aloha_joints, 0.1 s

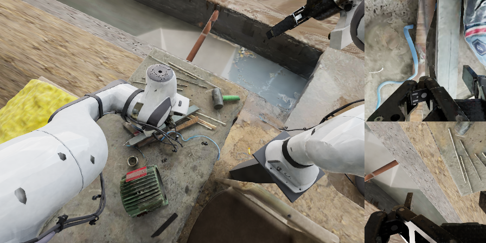R joints -5 -62 -5 -161 -2 126 -11, 346 -486 376, 44 -1 -90, 0 100 -1, 88. L joints -37 39 -17 -99 17 132 28, 405 -87 51, 1 6 -100, 100 -5 0, 42. Camera 153 -4 756, 28 -19 -94, -56 -83 0
[-0.651, 0.674, -0.300, -1.721, 0.299, 2.300, 0.482, 0.48, -0.093, -1.079, -0.088, -2.816, -0.030, 2.198, -0.183, 1.00]

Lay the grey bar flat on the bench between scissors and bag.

[-0.656, 0.698, -0.294, -1.712, 0.305, 2.314, 0.481, 0.47, -0.093, -1.079, -0.088, -2.816, -0.030, 2.198, -0.183, 1.00]
